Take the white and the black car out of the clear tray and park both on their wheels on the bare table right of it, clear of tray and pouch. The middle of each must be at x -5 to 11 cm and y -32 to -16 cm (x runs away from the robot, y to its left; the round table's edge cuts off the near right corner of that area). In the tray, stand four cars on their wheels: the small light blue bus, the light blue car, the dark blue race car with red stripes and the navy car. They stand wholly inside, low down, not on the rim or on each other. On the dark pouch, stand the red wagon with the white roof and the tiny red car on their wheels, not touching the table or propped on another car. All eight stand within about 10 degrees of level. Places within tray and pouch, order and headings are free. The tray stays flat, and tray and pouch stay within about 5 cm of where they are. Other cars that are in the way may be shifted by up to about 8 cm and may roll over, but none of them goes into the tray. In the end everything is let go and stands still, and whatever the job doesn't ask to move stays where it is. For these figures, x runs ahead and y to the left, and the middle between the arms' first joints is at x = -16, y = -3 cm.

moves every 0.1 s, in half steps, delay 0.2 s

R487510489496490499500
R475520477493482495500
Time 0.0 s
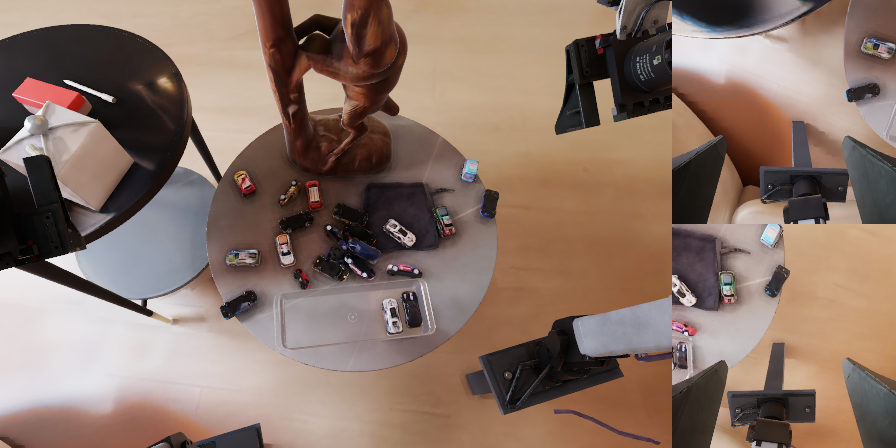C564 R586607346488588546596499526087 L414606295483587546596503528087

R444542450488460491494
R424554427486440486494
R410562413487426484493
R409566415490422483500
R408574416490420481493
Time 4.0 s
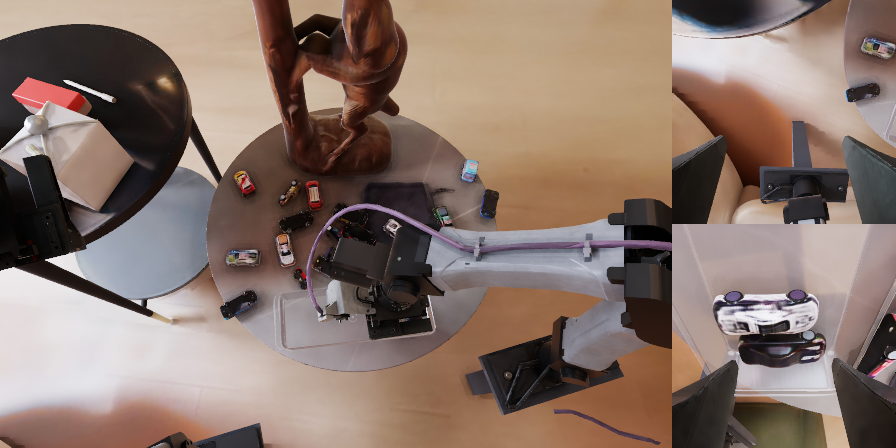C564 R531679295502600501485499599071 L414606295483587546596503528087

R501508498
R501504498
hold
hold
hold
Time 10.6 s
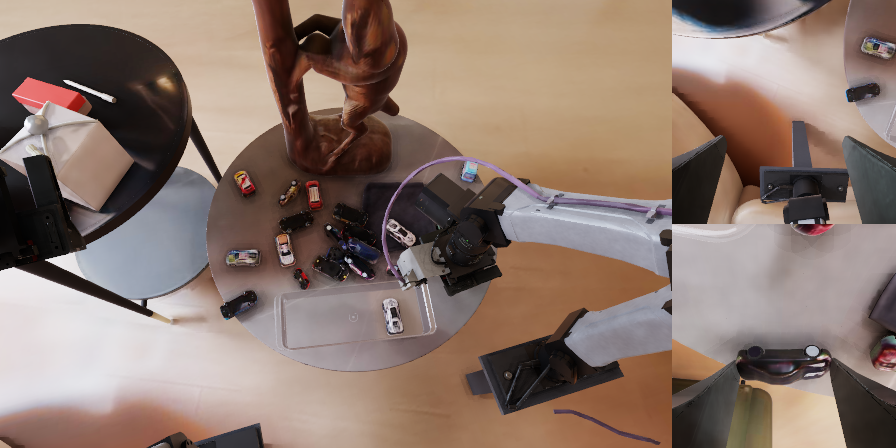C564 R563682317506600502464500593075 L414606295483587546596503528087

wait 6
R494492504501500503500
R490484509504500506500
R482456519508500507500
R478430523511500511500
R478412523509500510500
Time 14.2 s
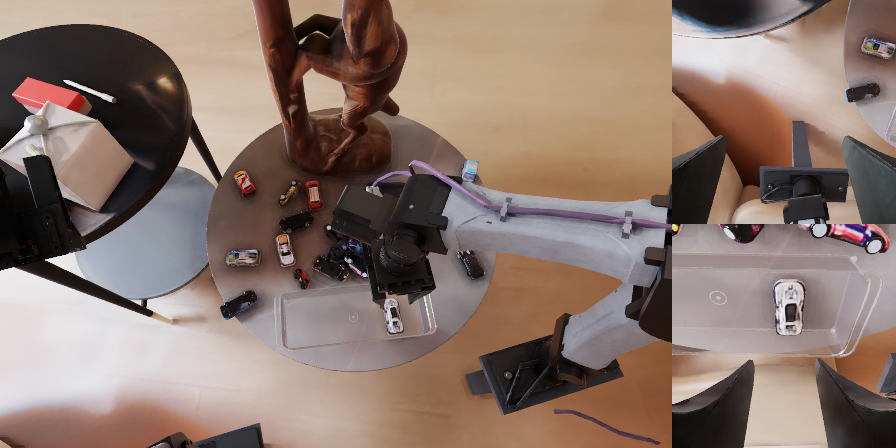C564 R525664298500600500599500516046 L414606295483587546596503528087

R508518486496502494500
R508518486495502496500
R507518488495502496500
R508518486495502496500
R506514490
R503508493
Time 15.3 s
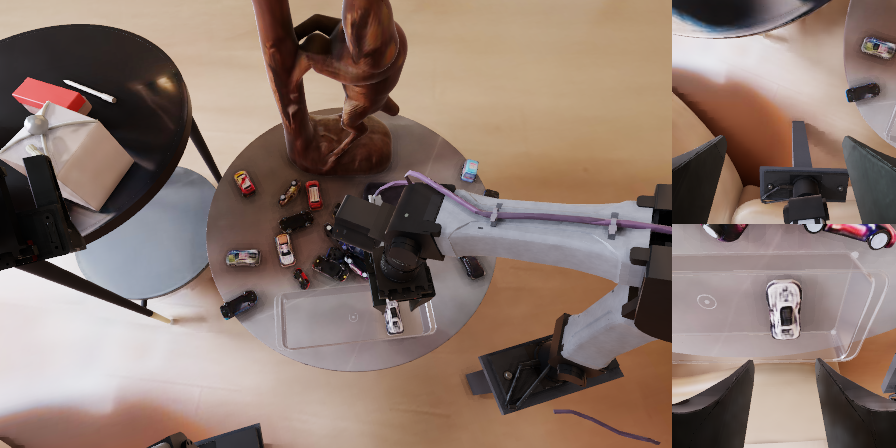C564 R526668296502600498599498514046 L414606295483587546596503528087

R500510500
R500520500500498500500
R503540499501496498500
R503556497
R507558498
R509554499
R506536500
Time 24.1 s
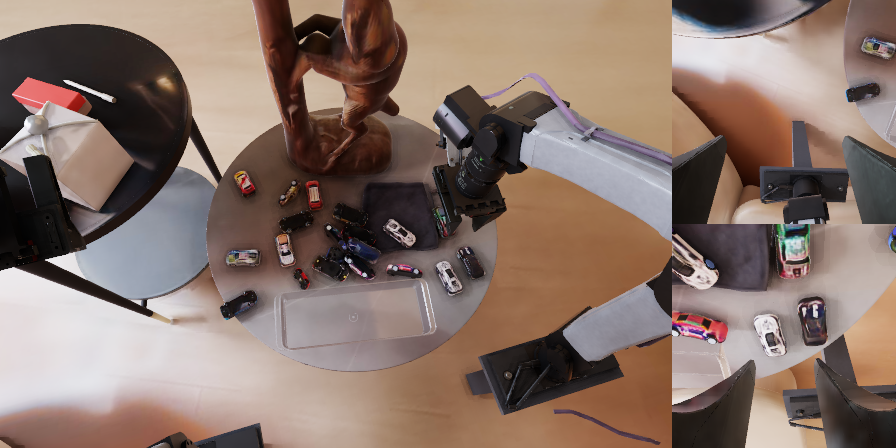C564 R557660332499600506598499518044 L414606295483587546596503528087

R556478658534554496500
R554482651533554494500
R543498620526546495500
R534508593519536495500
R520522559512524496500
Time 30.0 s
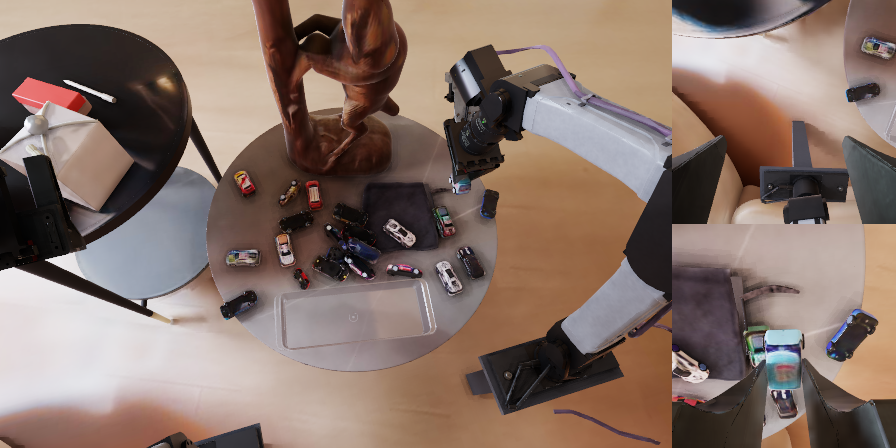C564 R558661354497596527597496525025 L414606295483587546596503528087

R419470380502400507490
R419474380502400507490
R419478378501402509490
R421482378503402510490
R423482379502404512490
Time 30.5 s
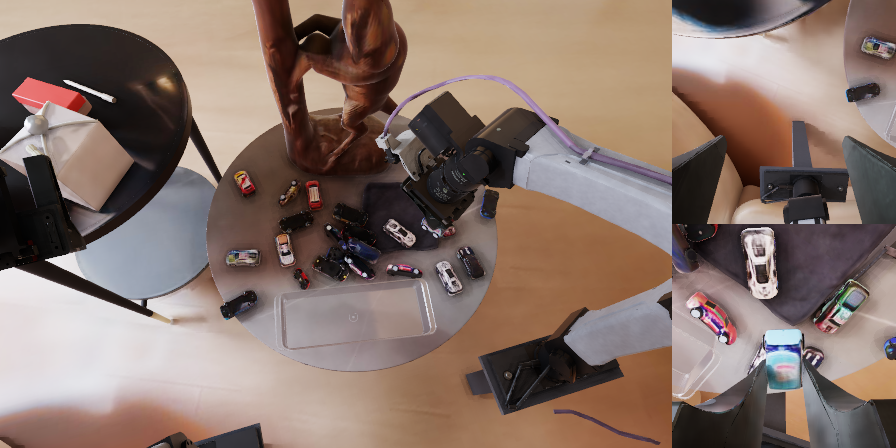C564 R541657329481597517561498579025 L414606295483587546596503528087

R431484387502412512490
R436488395502418512490
R453500419500436511490
R463510440500452511490
R479524466499472508490
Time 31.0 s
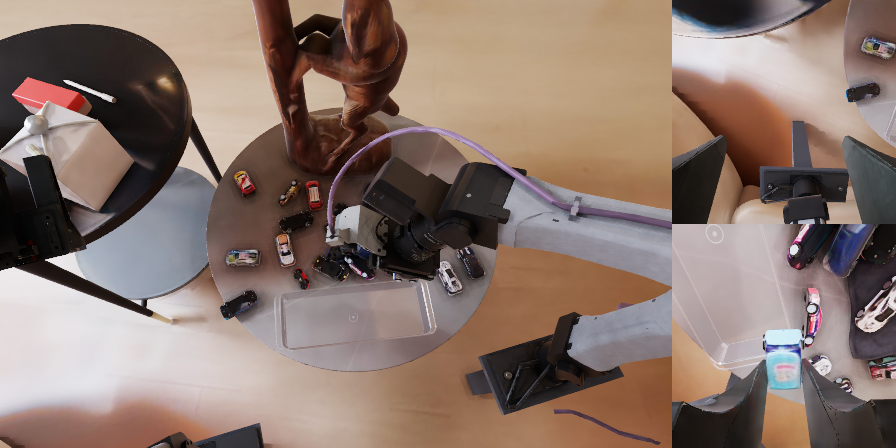C564 R526657305472596503505499600025 L414606295483587546596503528087

R488532480500484506490
R494530487498492506490
R496522488497494503490
R494510489497496503490
R491502490
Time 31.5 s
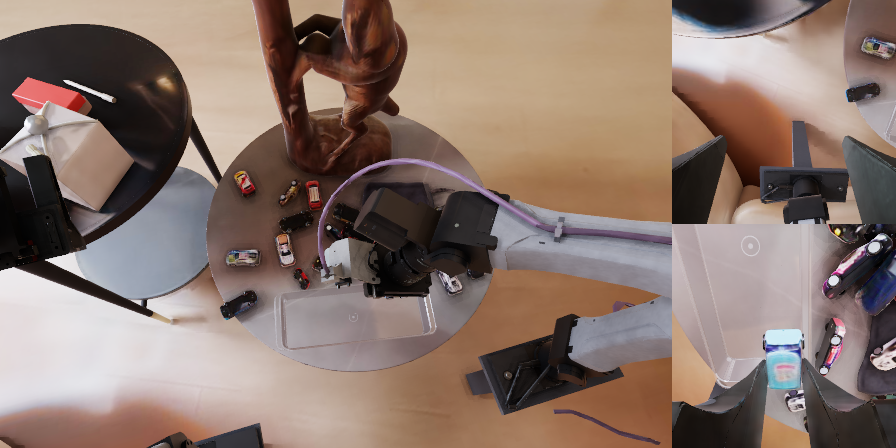C564 R523663300468595500491497600025 L414606295483587546596503528087

R493500491
R494502489
R494502489
R493500491
R495500491
R496498494
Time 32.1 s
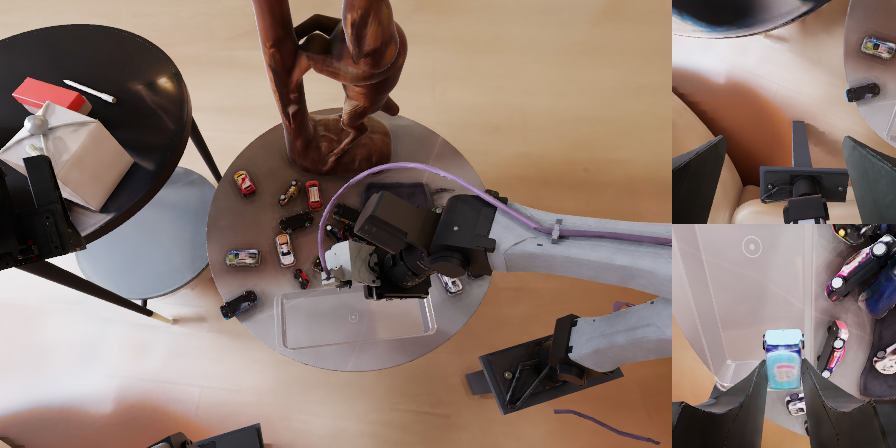C564 R523664300468595499490498599025 L414606295483587546596503528087

R497500497
hold
hold
hold
hold
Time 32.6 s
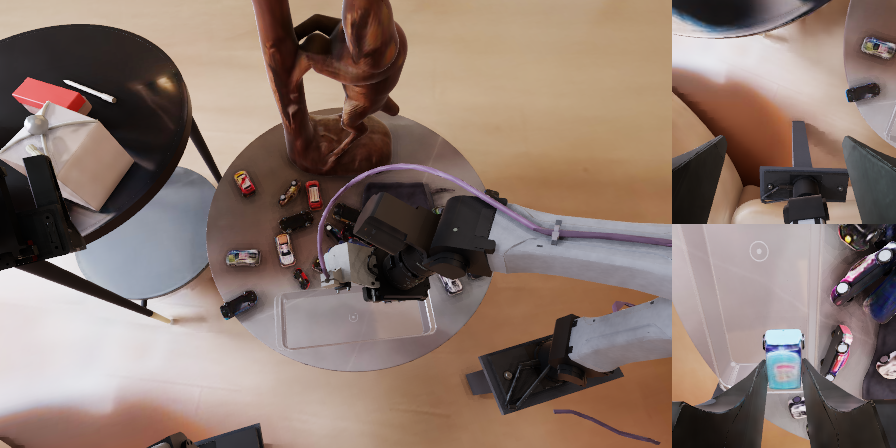C564 R522664299467594498489499599025 L414606295483587546596503528087

R500508500
R498516499
R501536498
R501552496
R506558496
R508554497
R505536498
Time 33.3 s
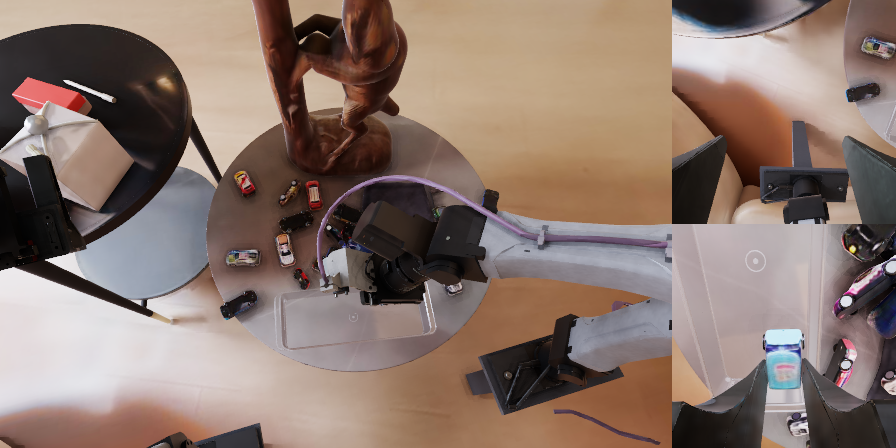C564 R521670299466594498489498599025 L414606295483587546596503528087

R504524500
R502510501
R502504501
hold
hold
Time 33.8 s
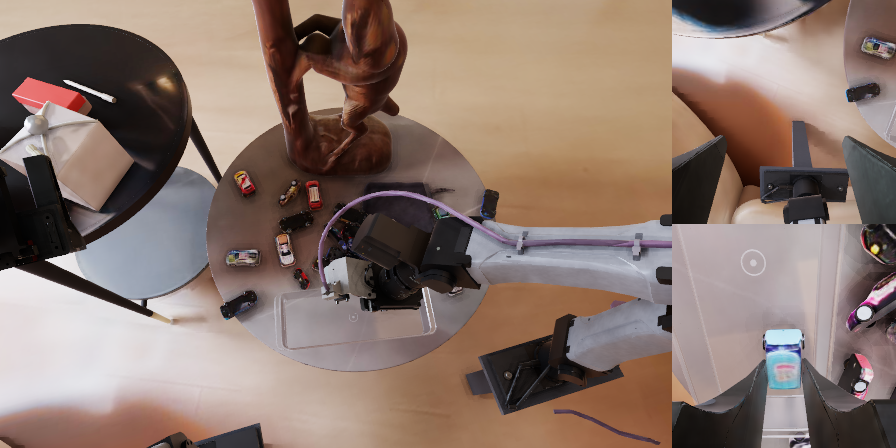C564 R522676299467594497488499599025 L414606295483587546596503528087

R502502501500502500514
R502502501500502500511
R502500501500502500509
hold
hold
hold
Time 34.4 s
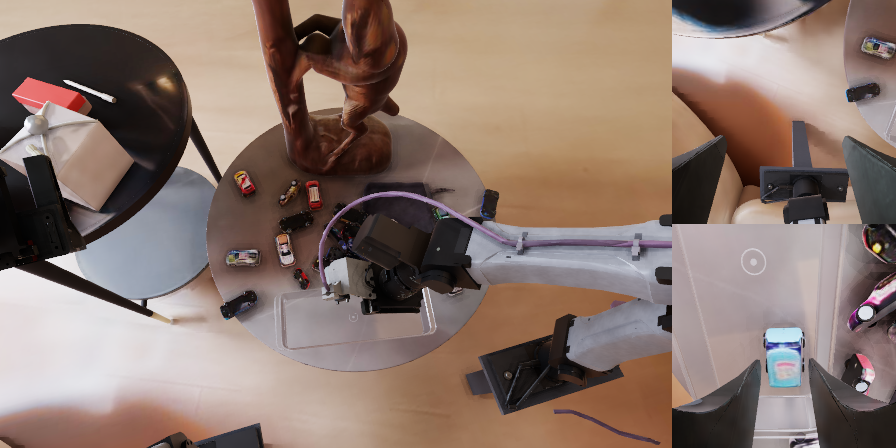C564 R522677298467594497489499599036 L414606295483587546596503528087

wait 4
R494488504501500503500
R486476507504500506500
R481448510505500509500
R477418515506500511500
R471406519506502511500
R468406522504504510500
R462428537501520503500
R453442553501538498500
R435452582501564496495
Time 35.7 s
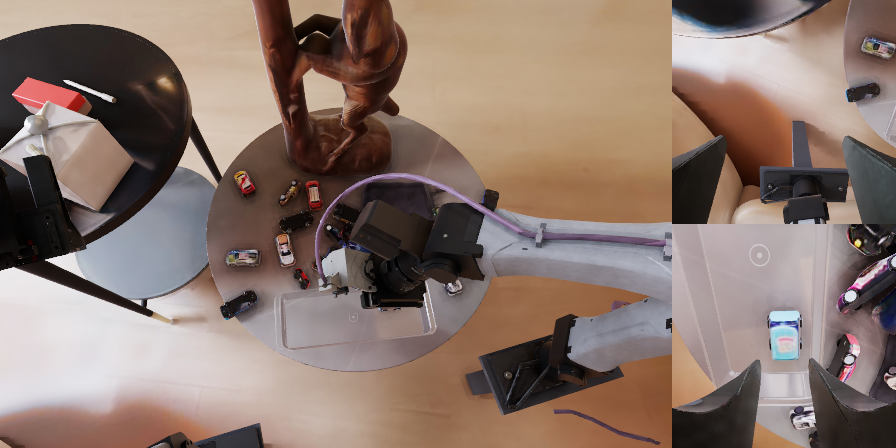C564 R521667299468595497490500599036 L414606295483587546596503528087

R436462597502584494495
R431462608503596497495
R432462611504602500500
R432468611507602503500
R436472608509600504500
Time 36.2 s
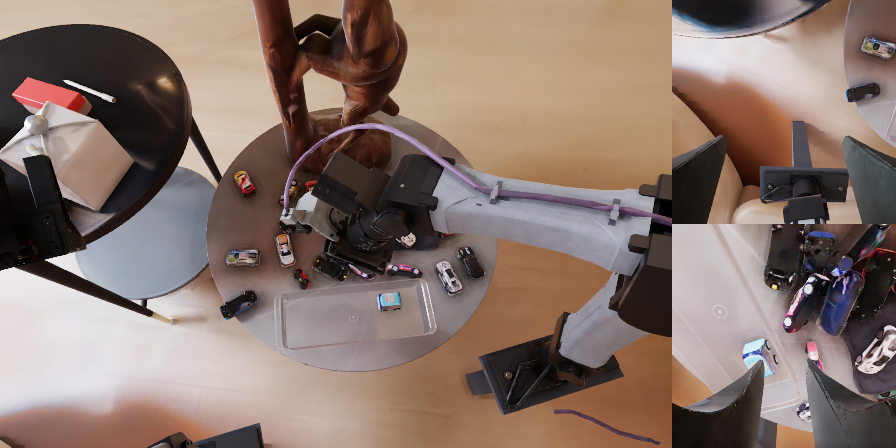C564 R508659316474596509537501593030 L414606295483587546596503528087

R449488592509584504500
R458502578509570506500
R476520555507546503500
R486530540506530502500
R490526530506516502500
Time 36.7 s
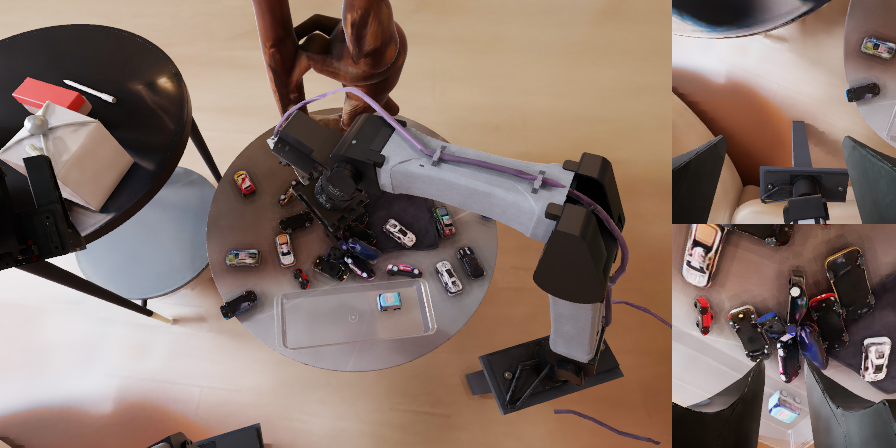C564 R498659330481596522574499567030 L414606295483587546596503528087

R497524523504510500500
R506522517504506495500
R509520514502506494500
R509514514502504494500
R509512514502504494500
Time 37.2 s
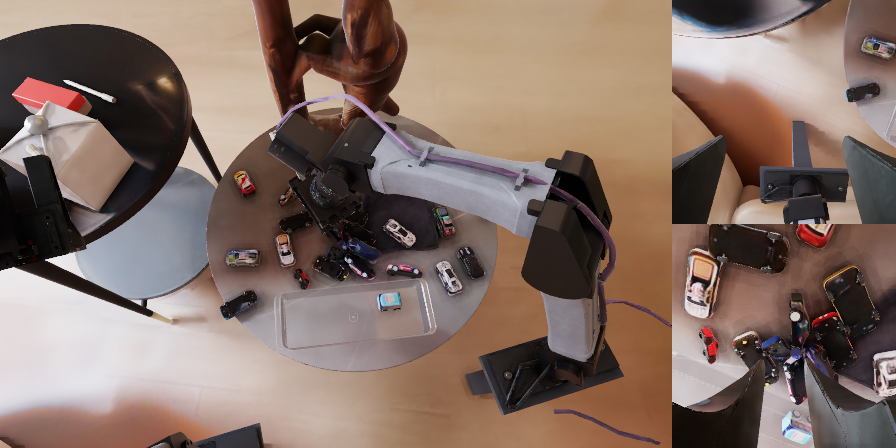C564 R496662333480595525579501561030 L414606295483587546596503528087

R509512514502504494500
R509512514502504494500
R508510512
R503504508
R500498504
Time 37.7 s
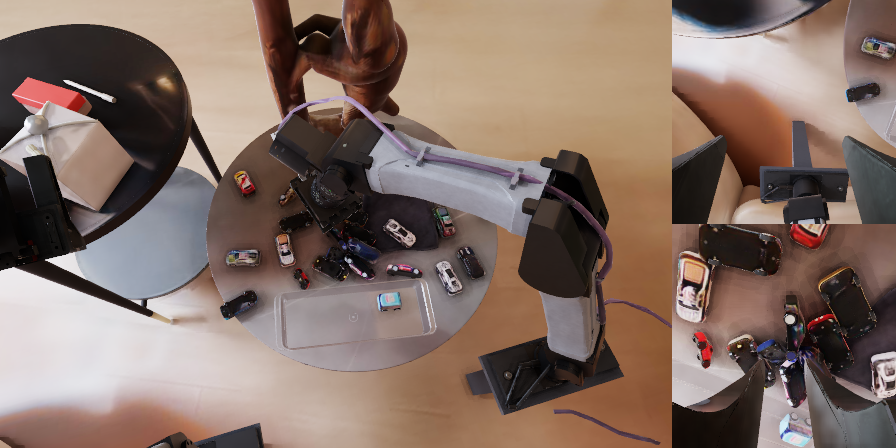C564 R497664334482595525580499560030 L414606295483587546596503528087

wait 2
R497496501
R497494501
R497494501
R497494501
R495494502
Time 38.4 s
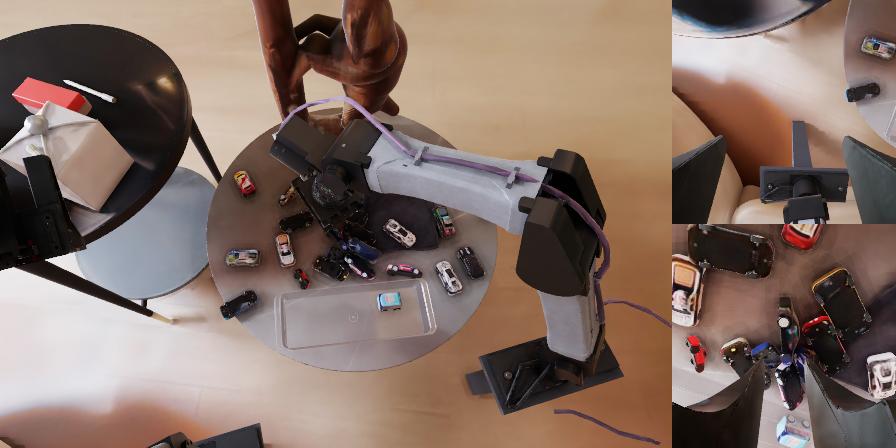C564 R497664334484595526580498560030 L414606295483587546596503528087

R495494502
R497496501
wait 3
R499504502
R496508505
R494522510
R487536516
R487546516
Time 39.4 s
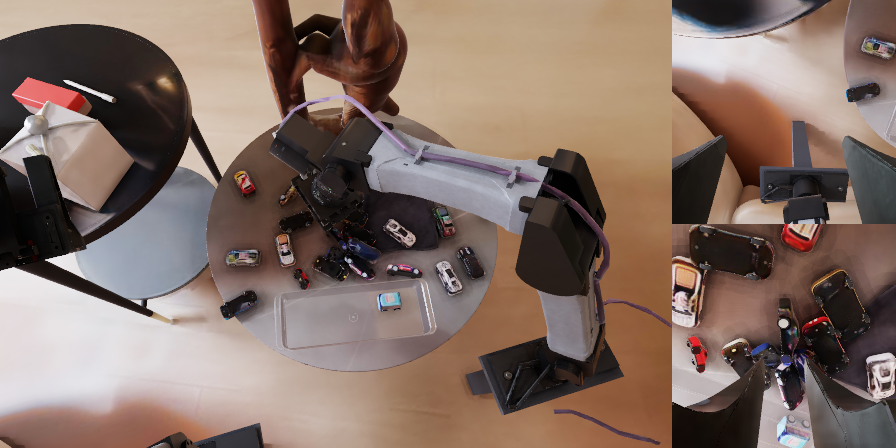C564 R497664335483595526580498559030 L414606295483587546596504528087

R491552512
R495546507
R502548501
R510546496496496494500
R514542491496496494500
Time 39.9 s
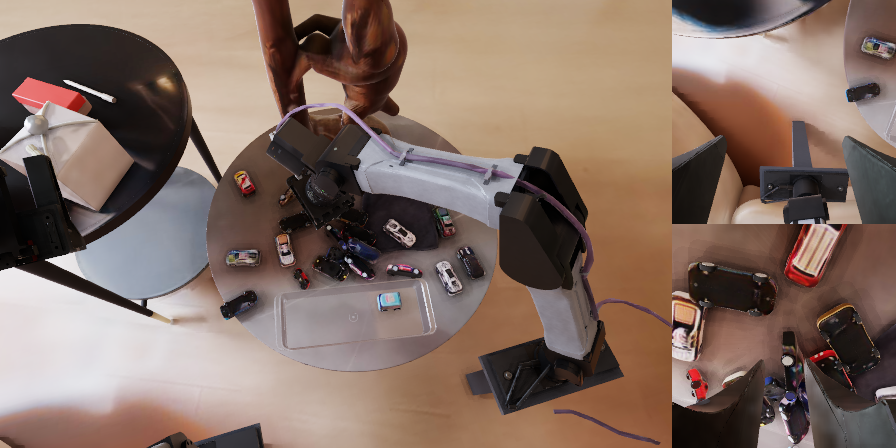C564 R493671339481594528581499558030 L414606295483587546596503528087

R513532490496496494500
R513524490496494494500
R511522489496494494500
R511522489496496494500
R511520489496496494500
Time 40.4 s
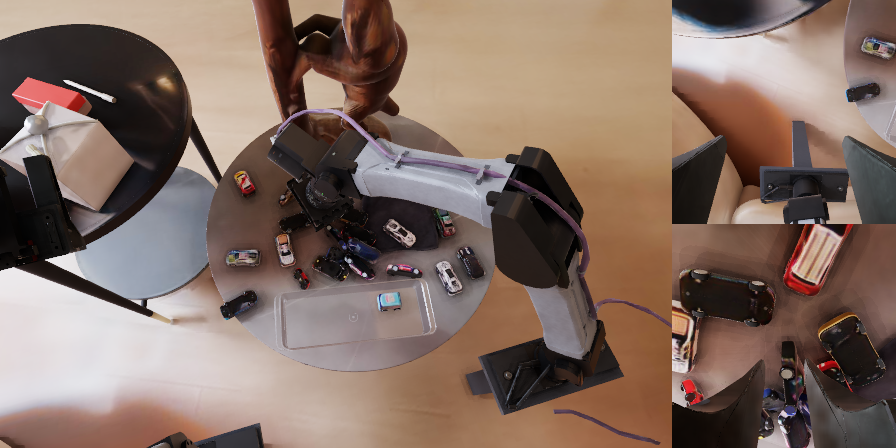C564 R493674339481594528581499558030 L414606295483587546596504528087

R510520491498496495500
R507514492
R502506494
hold
hold
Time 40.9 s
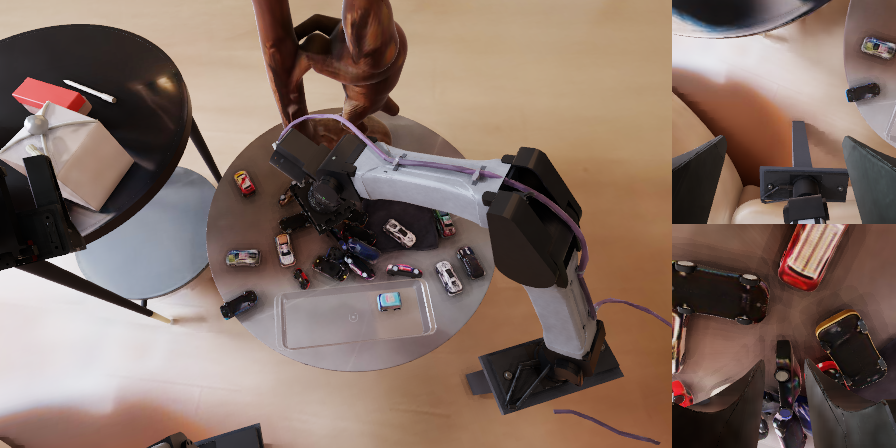C564 R495676339483595527581497559030 L414606295483587546596504528087

hold
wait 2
R498498499499500502470
R498498499499500502470
R498498499500500500484
R498498499500500500484
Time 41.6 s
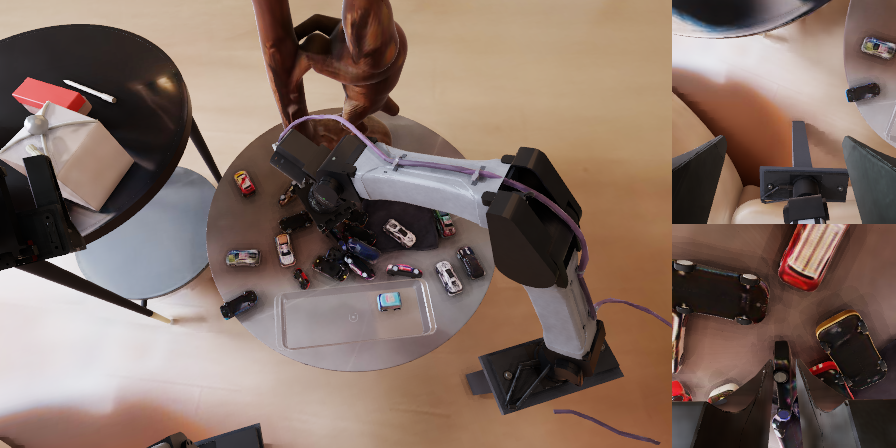C564 R495677339483595527580498559017 L414606295483587546596504528087

R500498500500500500484
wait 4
R495490502501500503490
R491482507
R485458511502500505490
R476432518503500508490
R470422522505500509490
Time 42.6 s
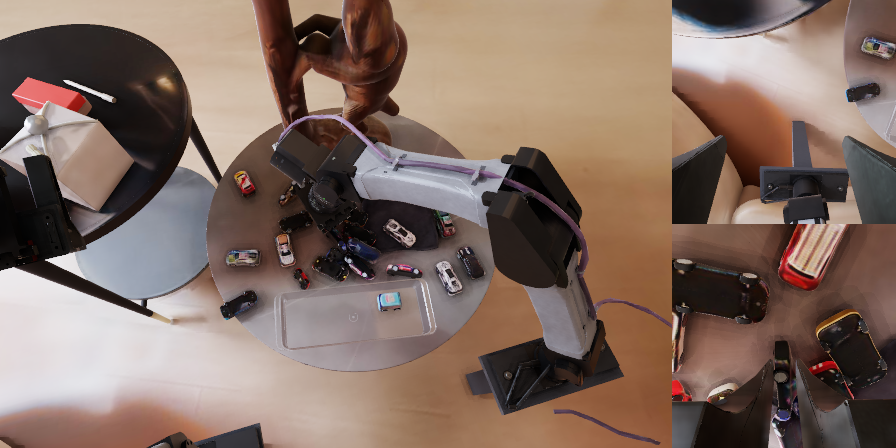C564 R495676338484595526580497559017 L414606295483587546596504528087

R475424520504500506490
R486452514502514501490
R491474512500528500490
R494490510502554501490
R496494509506576502490
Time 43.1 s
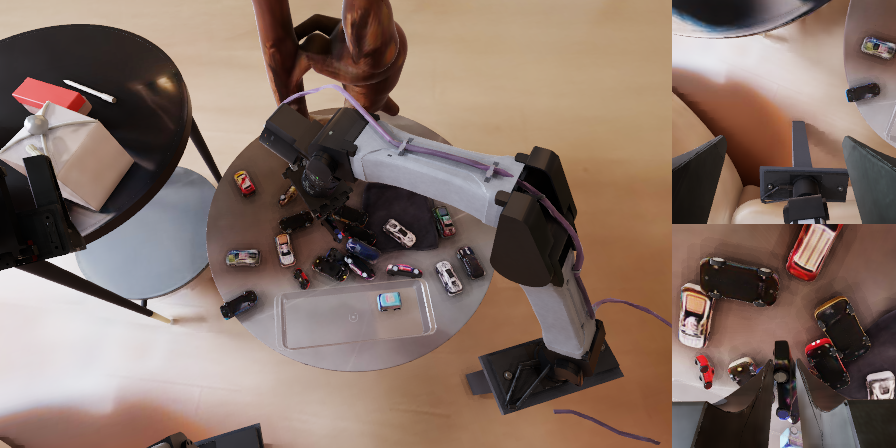C564 R493664339484595525581498558016 L414606295483587546596504528087

R496492511507592503490
R494490510509598504490
R489490511513602505490
R489492513515602506490
R488494515517600507490
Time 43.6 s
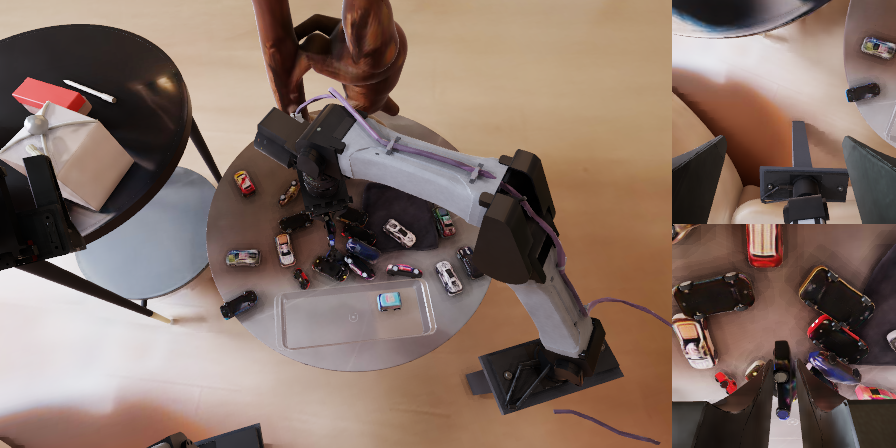C564 R496665338501597526598494518016 L414606295483587546596504528087

R488494515517598507490
R488502515516580508490
R485510516516562508490
R490522515513538505490
R493532512512522503490
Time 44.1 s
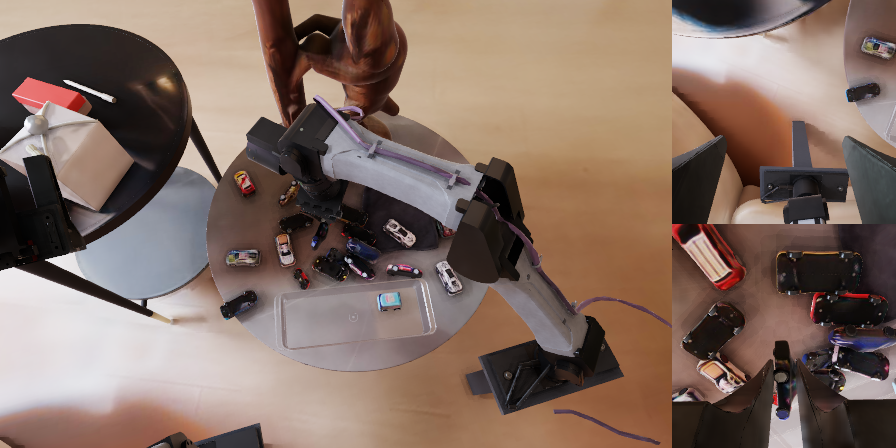C564 R497667338516596524593494464016 L414606295483587546596504528087

R498542510509512499490
R507546505506508496490
R505532504508506497490
R505522504508504497490
R504506506508504497490
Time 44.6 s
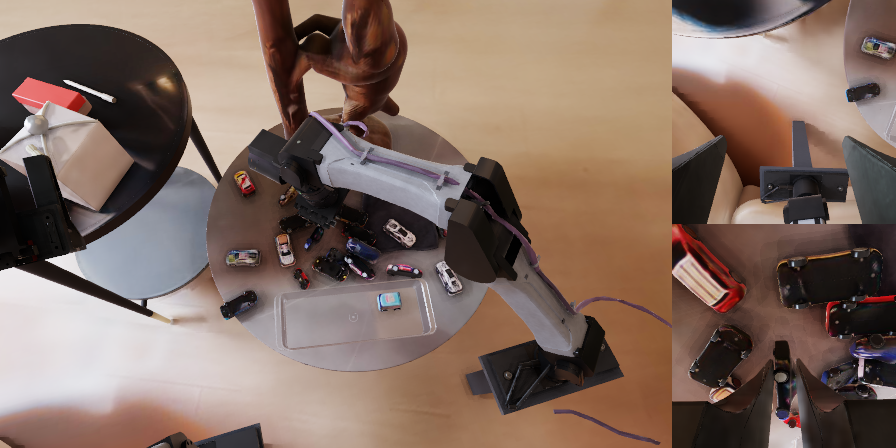C564 R496674339517596524588496453016 L414606295483587546596504528087

R504498506507504498490
R502496507507504498490
R504496506507502498490
R502496505507502498490
R504496506507502498490
R504496506507502498490
R504496506505502498490
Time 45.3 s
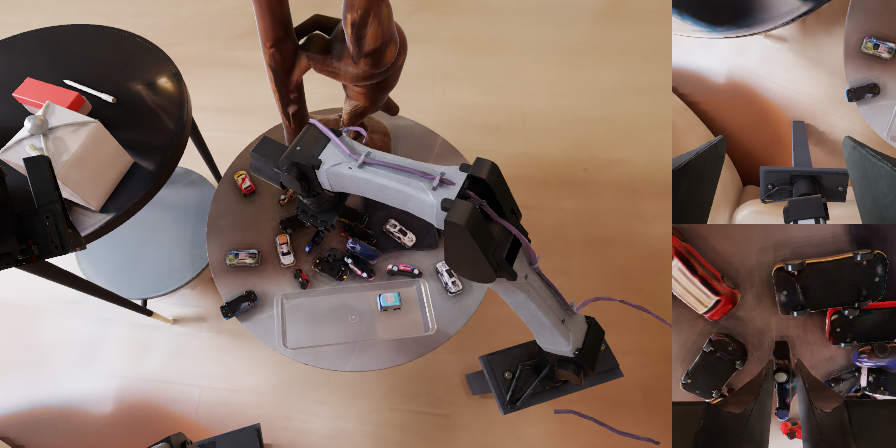C564 R496677338518595524588496453016 L414606295483587546596504528087

R504496506
R502496507
R502496505
R502498505
R500498504
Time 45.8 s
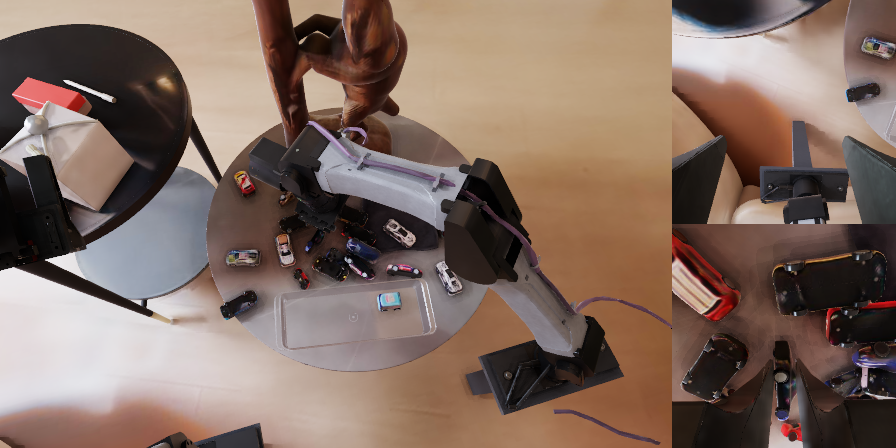C564 R496677339518595526588496452016 L414606295483587546596504528087

hold
hold
R496498499
R494498498
R494498498499500504515
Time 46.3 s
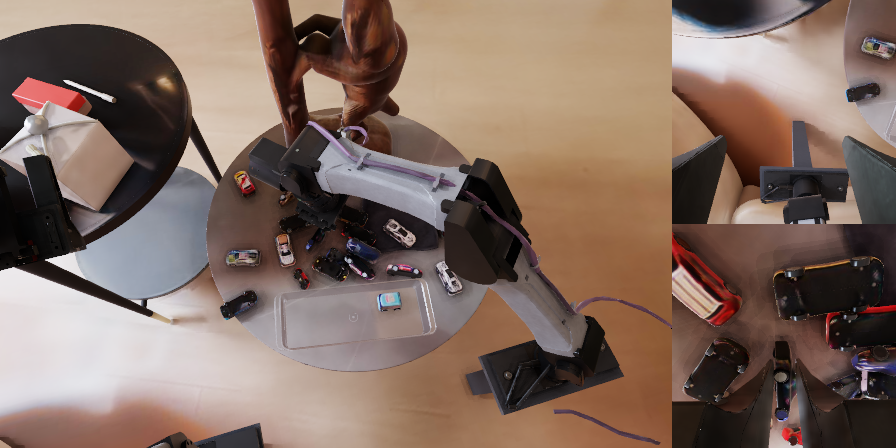C564 R496676339519594528587497452016 L414606295483587546596504528087

R496498499499500502515
R496498499499500502512
R496498499
R496498499
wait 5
R497496501
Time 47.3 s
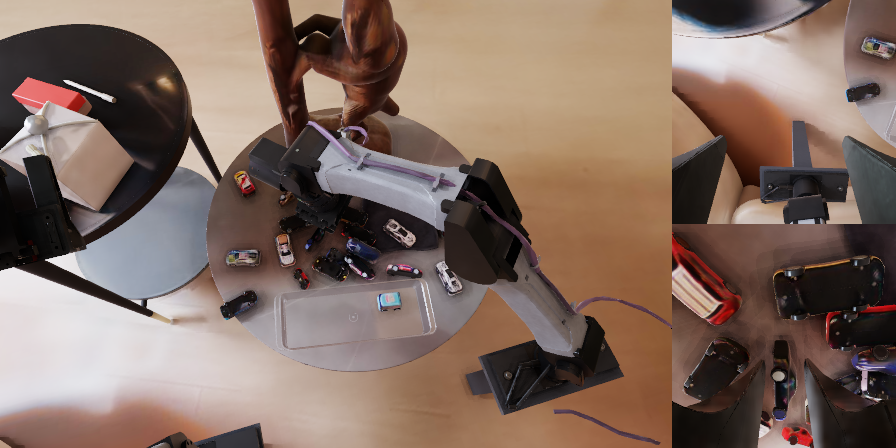C564 R496676339519594527587497452029 L414606295483587546596504528087

R495496502
R493474502
R493456497
R494444493
R496442488
R509452478504500500518
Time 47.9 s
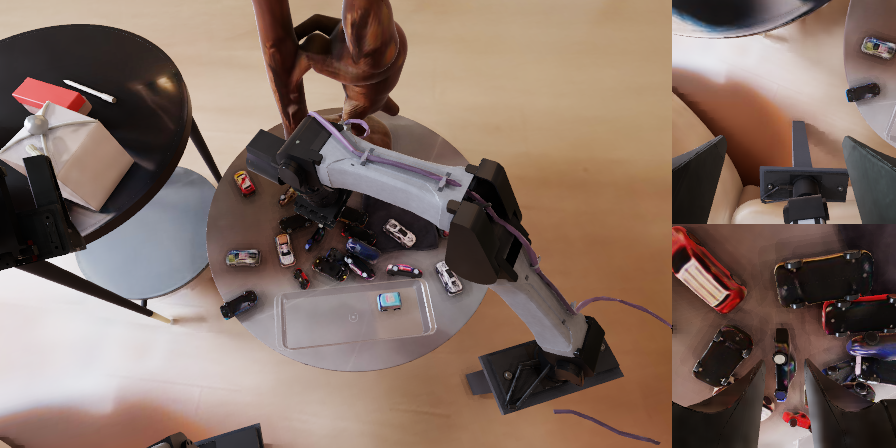C564 R496670339518594527587497451029 L414606295483587546596504528087

R521460469508498497518
R556454445516498491540
R584442428526498489533
R582456440530498490524
R569478461529498492508
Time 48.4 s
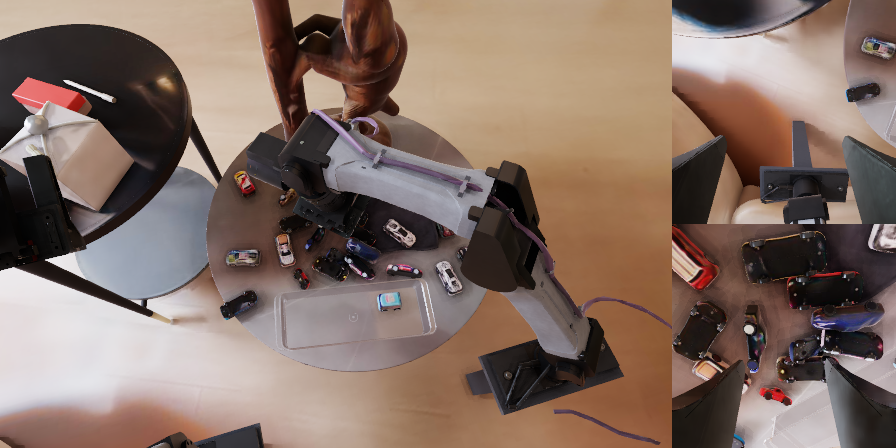C564 R504662329523593530588493452078 L414606295483587546596504528087

R549516491520502493500
R536540508512502492500
R523536513509502495500
R519526512507500494500
R513512510506500496500
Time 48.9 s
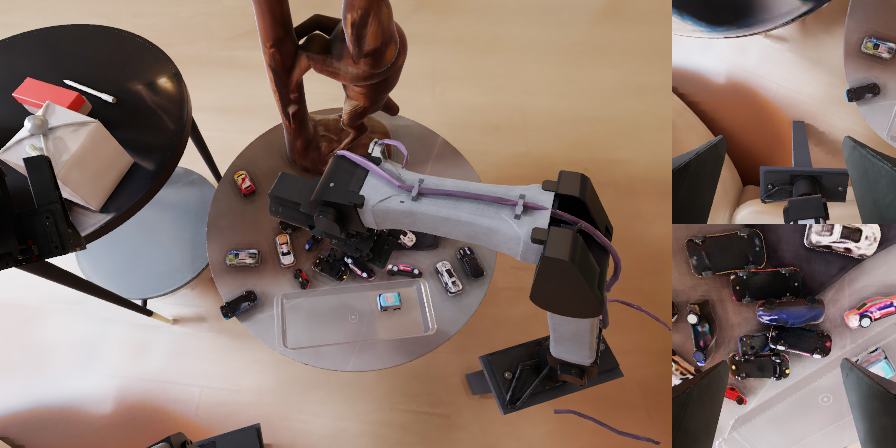C564 R512663323524589539588497453085 L414606295483587546596504528087

R512504507506500496500
R514502508504500495500
R514502508504500495500
R512502507504500495500
R512502507504500495500
R510502506
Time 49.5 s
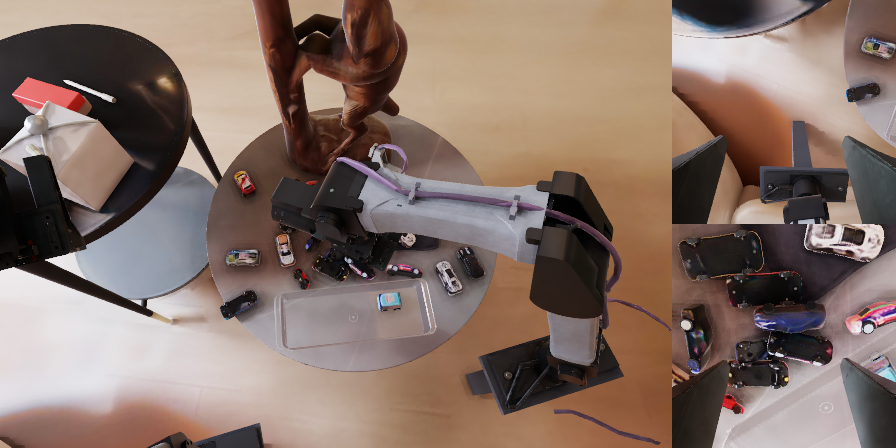C564 R512664324524588540588497453085 L414606295483587546596504528087

R509500504
R505498504
R501498503
hold
hold
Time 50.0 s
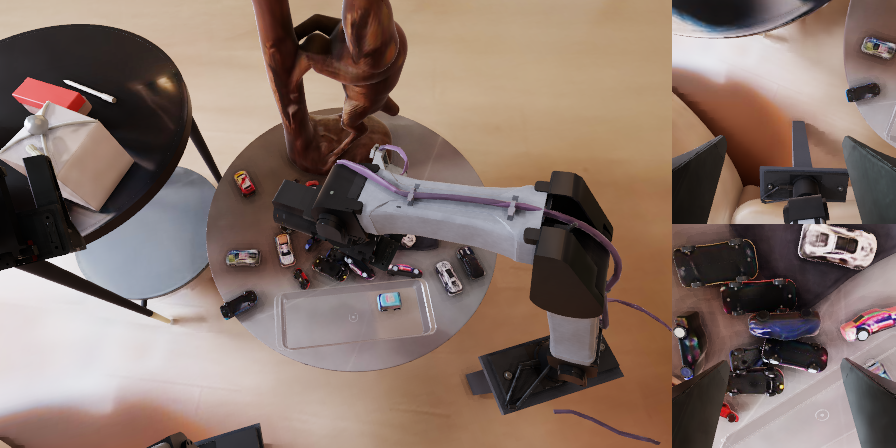C564 R513665324526587541588496453085 L414606295483587546596504528087

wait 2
R501508503
R503518503499498502500
R508538507
R512556509499494497500
R513560510498494495500
R515556506497494492500
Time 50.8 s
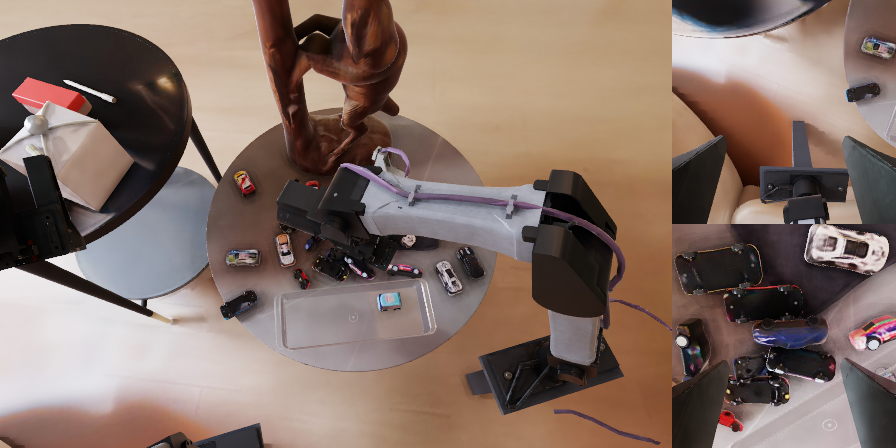C564 R513669326524587542588499452085 L414606295483587546596504528087

R511544504497494492500
R510538502497496492500
R510530497497496492500
R510526497497496492500
R508524497495496491500
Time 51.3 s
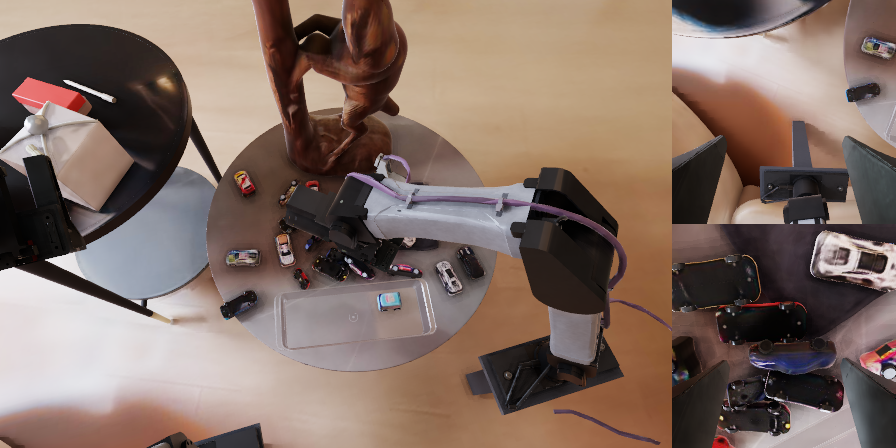C564 R514675328522587543588501453085 L414606295483587546596504528087

R505520498497496492500
R505520498497496492500
R506520496497496492500
R503518497497496492500
R503516497496498494500
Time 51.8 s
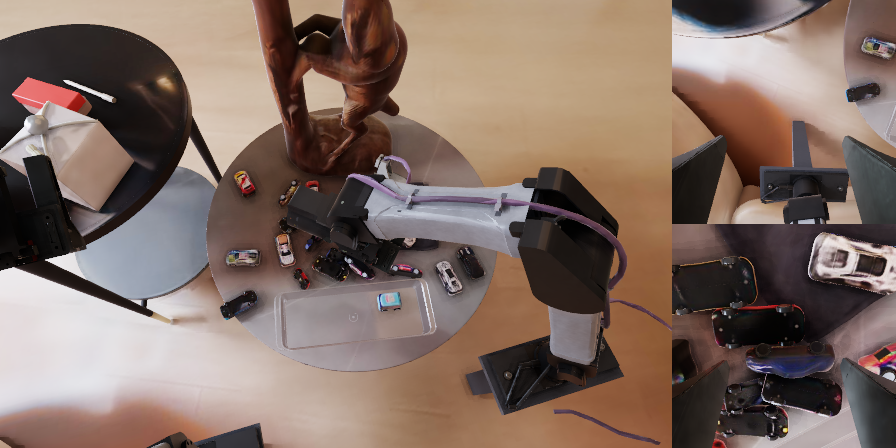C564 R515676328523587543588500453085 L414606295483587546596504528087

R501510498
hold
hold
hold
hold
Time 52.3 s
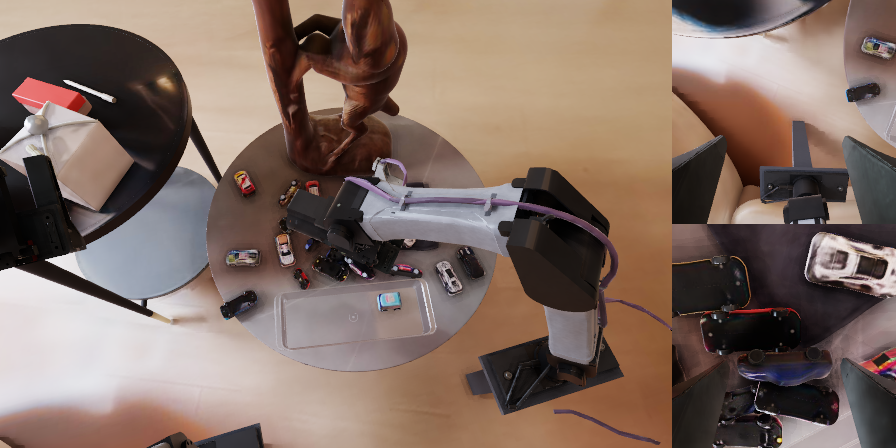C564 R515678328525587542589496454085 L414606295483587546596504528087

R496498500
R496498500
R496498500
R496498500
R496498500
R496498500
R497498501501500503460
R498498499500500500460
R501498498500500500460
R498498499500500500460
R500500500502500501460
hold
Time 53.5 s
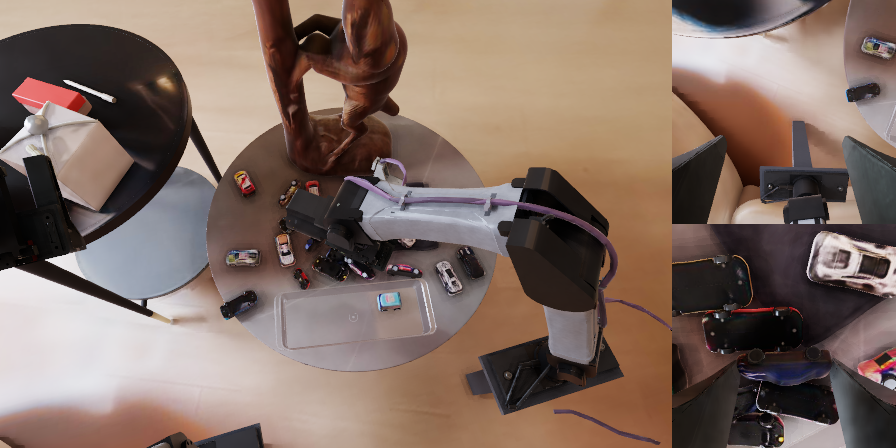C564 R515678328525587542589497454067 L414606295483587546596504528087

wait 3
R495486502501500503490
R490474504504500506490
R481442510504500510490
R473410513506500513490
R475404509503500510490
R481408505500498506490
R500426472483486504490
R512442442466474504490
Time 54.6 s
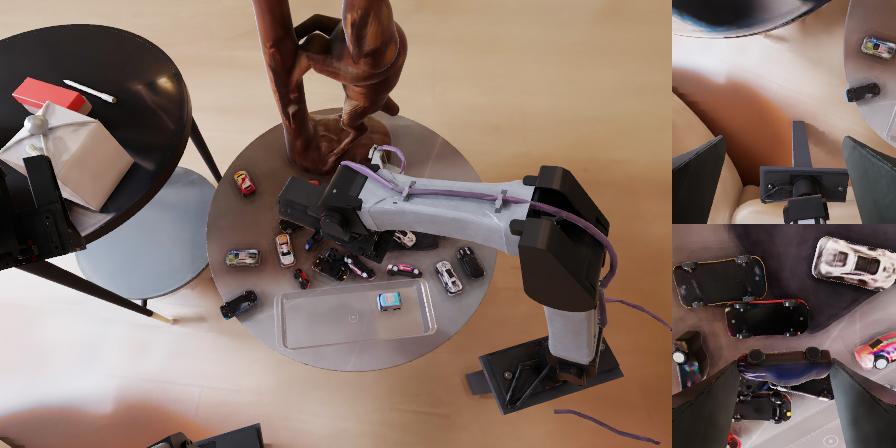C564 R513669328525587542589496454067 L414606295483587546596504528087

R530450402446456507490
R539450375432444514490
R553466355424434519490
R558482347420430522490
R549502366431438522490
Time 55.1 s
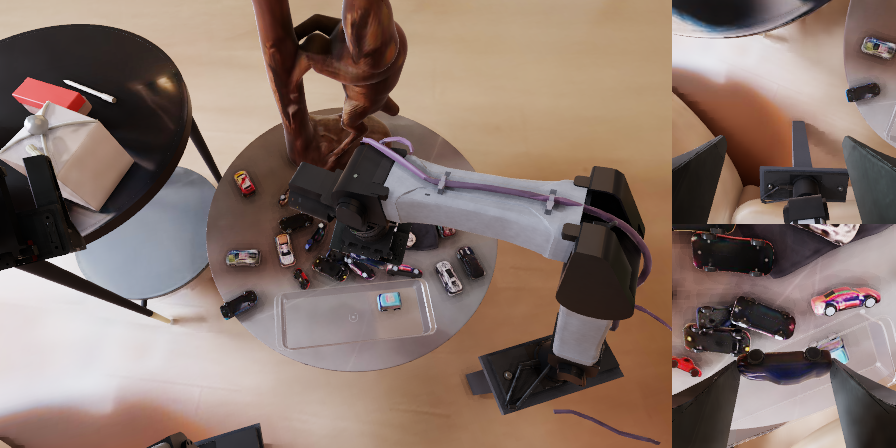C564 R518660315517596522596488475067 L414606295483587546596504528087

R535514389444448523490
R521526426461464517490
R512534453476478512490
R505530472486488509490
R508524480490492504490
